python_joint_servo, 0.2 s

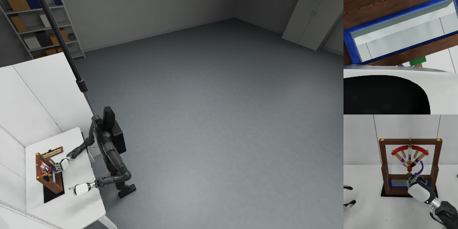R joints -25 -8 23 28 -144 21 -40, 556 -27 135, 97 6 -24, 2 95 32, 16, tips -58 134 172, -53 173 165, -41 122 106, -58 127 97, -85 124 93. L joints 12 30 -2 -24 28 5 10, 404 264 171, 66 -61 -44, 69 26 67, 45, tips -5 119 188, -5 185 181, 5 124 115, 24 130 113, 45 130 116. Camera -29 1224 1692, -37 -59 -72, -84 53 0
right.servo_j([-0.432, -0.135, 0.399, 0.485, -2.518, 0.365, -0.698])
right.gripper.move(0.016)
right.move_thumb(-0.058, 0.134, 0.172)
right.move_index(-0.053, 0.173, 0.165)
right.move_middle(-0.041, 0.122, 0.106)
right.move_ring(-0.058, 0.127, 0.097)
right.move_little(-0.085, 0.124, 0.093)
left.servo_j([0.203, 0.528, -0.042, -0.427, 0.495, 0.082, 0.177])
left.gripper.move(0.045)
left.move_thumb(-0.005, 0.119, 0.188)
left.move_index(-0.005, 0.185, 0.181)
left.move_middle(0.005, 0.124, 0.115)
left.move_ring(0.024, 0.130, 0.113)
left.move_little(0.045, 0.130, 0.116)

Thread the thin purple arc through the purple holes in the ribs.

right.servo_j([-0.449, -0.126, 0.394, 0.520, -2.503, 0.376, -0.718])
right.gripper.move(0.000)
left.gripper.move(0.050)
left.move_thumb(-0.005, 0.120, 0.187)
left.move_index(-0.005, 0.184, 0.181)
